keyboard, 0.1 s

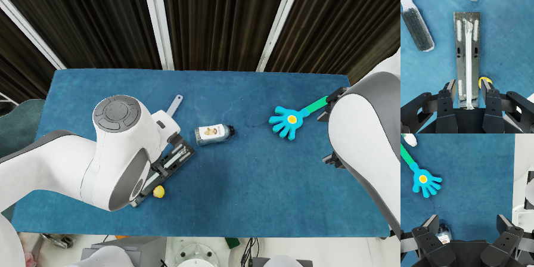R 269 463 165, -1 100 -1, -7 -1 -100, 85. L -123 641 154, -1 100 1, 69 1 -72, 38. Camera 775, 1 93 36, 100 -1 0

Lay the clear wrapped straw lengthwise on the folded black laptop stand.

L> a1 f1 x1
